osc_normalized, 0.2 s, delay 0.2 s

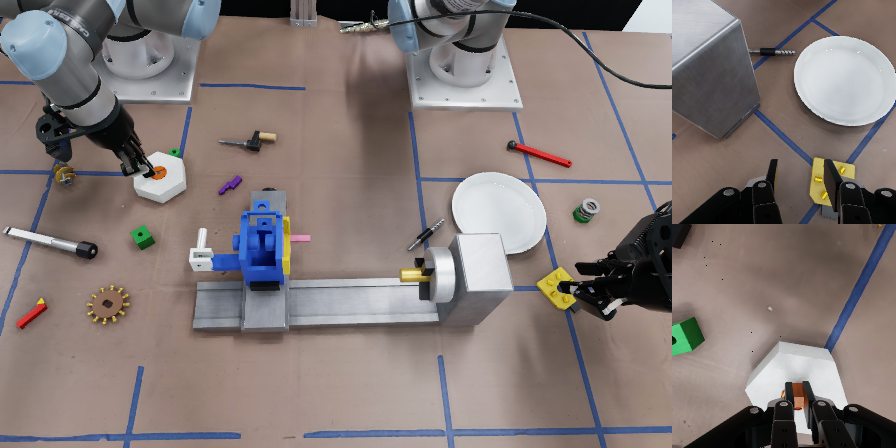R 341 -286 56, -5 18 -98, -94 -35 -2, 12. L 590 427 137, -41 -32 -85, -67 74 4, 41. Camera 869 17 792, -49 6 -87, 2 100 5

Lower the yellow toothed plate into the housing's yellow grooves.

[-0.010, 0.007, -0.006, 0.005, 0.006, 0.000, 0.99, 0.010, 0.047, -0.049, -0.005, 0.010, -0.026, 0.09]
